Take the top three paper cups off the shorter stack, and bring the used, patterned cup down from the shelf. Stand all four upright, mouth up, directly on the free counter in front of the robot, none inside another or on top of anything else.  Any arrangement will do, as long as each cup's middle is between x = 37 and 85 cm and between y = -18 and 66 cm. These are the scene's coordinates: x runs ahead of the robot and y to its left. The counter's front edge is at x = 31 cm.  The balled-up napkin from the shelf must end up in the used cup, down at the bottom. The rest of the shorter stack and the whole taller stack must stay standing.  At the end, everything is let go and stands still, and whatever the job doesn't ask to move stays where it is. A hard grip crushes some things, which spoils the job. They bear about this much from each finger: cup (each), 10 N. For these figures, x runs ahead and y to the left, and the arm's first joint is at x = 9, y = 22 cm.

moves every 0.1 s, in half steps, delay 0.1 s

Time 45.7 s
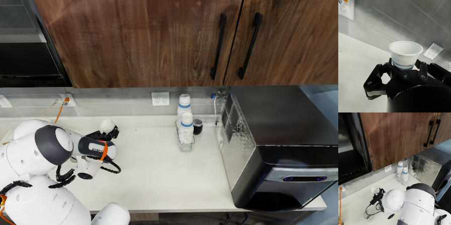C544 R411710435507517598593463499076e413599310

R458660527483508568500
R488668521486508541500
R515656516487508522500
R525638514490508513500
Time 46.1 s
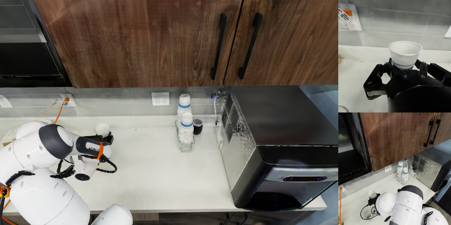C544 R398726437500523597600495501076e407608317

R530614513493508510500
R531598512496508508500
R532584509495508506500
R533578508495508506500
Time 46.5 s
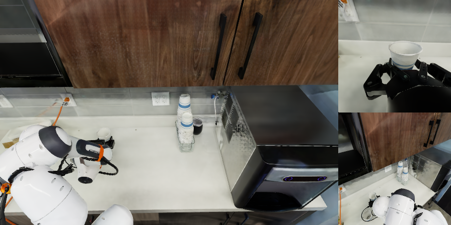C544 R398734437500524597600497501076e403614321

R535574506495510506500
R535572506495510506500
R535566503495510506500
R537560502495510506500
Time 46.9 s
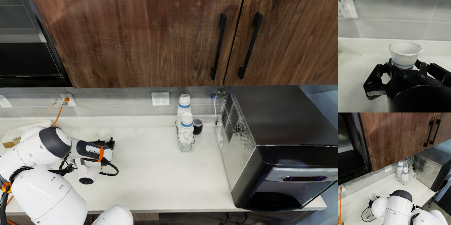C544 R397738438499524597600496502076e401617323

R538556501495510506500
R538554501495510506500
R538552501496510508500
R538552501496510508500
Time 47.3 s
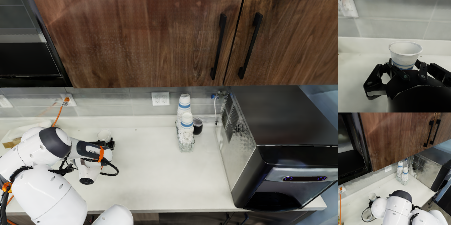C544 R398739438499525597600497501076e401618324

R534548502496510505500
R524538502497506502500
R510524500
R502510499
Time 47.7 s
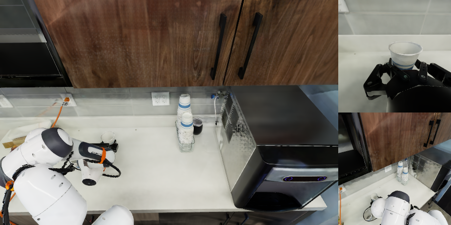C544 R402745438502526597600500498076e400621326

hold
R499494498
R499492498
R500494497
R500494497
R500494497
R500494497
R500494497
R500494497
R500494497
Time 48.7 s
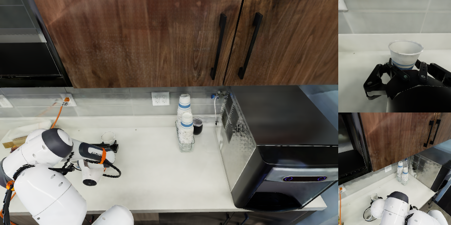C544 R402745439502526597600500498076e399622326

R502496496
R504498495
R504500495
R504502495
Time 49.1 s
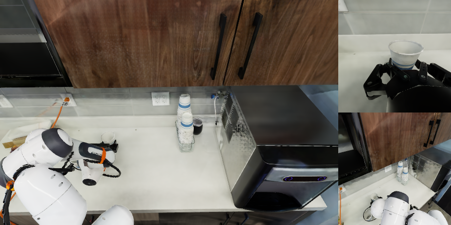C544 R402745439502526597600500497076e399622326

R502500496499500498514
R499500496499500498514
R498490477499500498510
R497480457
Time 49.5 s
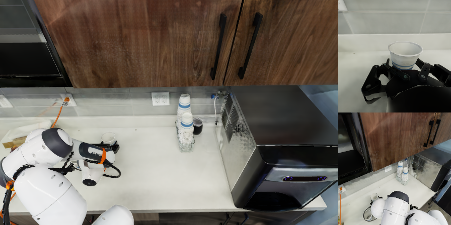C544 R402745438503526596600500497089e400620325

R508458414502500489500
R518434381504500482500
R567416389509500446500
R610408410512498413500
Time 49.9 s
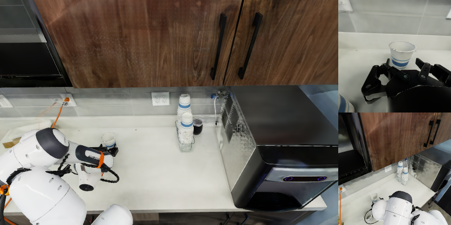C544 R405740425505526596599489498089e401614319

R649408445512500386500
R666414470510502370500
R669420488504506362500
R664422494500510360500e492502493
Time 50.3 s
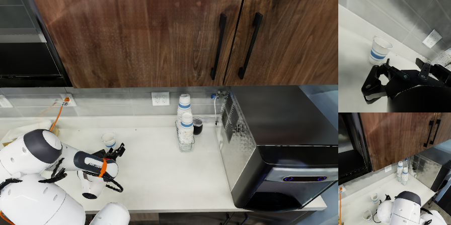C544 R429729418519517597574433497089e402608312

R657424499494512359500e484512499
R655426503488514358500
R655426506483518358500
R653426510480520357500
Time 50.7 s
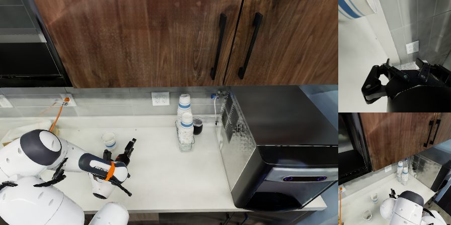C544 R456720416535507593513401502089e401608312

R647426512473524358500
R645426516468526358500e424594525
R642426518462528361500e427606533
R641426524458532361500
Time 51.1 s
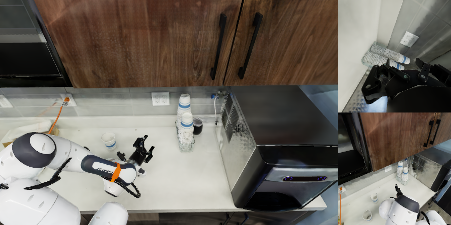C544 R481711413550494587450417524089e396616315

R641428531453536368500
R645434536448540371500
R639444555451538389500
R633452570456534405500
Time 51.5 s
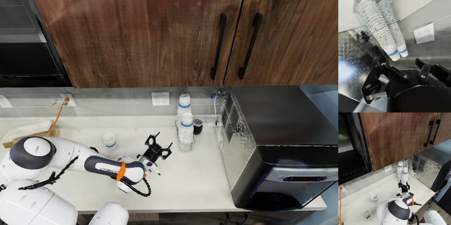C544 R504701412560482578421470554089e391628322

R601470581471522434500
R573484587483510458500
R537494572492502476500
R513498558494498485500
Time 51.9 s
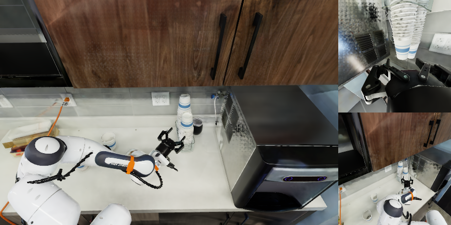C544 R519697418563476574424496564089e392638330

R497500545497496490500
R491498537497496492500
R491498534497496492500
R491496532498496494500
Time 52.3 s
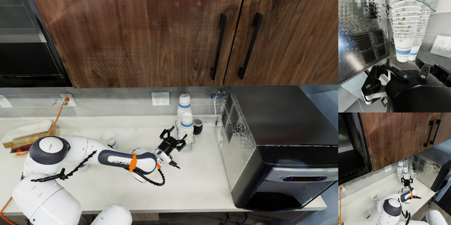C544 R519697421563476574424498564089e393641332

R493496528500496493500
R499498518
R502500509
R504500502
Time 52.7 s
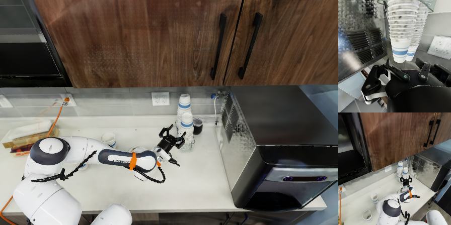C544 R518697424560474575422501563089e393643333

R503500498
hold
hold
hold
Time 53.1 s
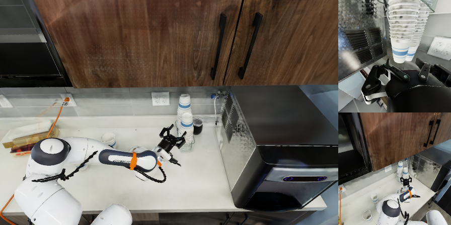C544 R519697424560474575422502563089e393645333

hold
R512502513
R527506530
R545508549
R555512563
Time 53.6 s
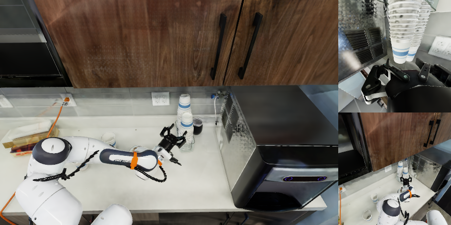C544 R521696426561473574423500564089e395645335

R554516565e543542547
R545520563e537546542
R531520554494496499500
R521518547494494499500
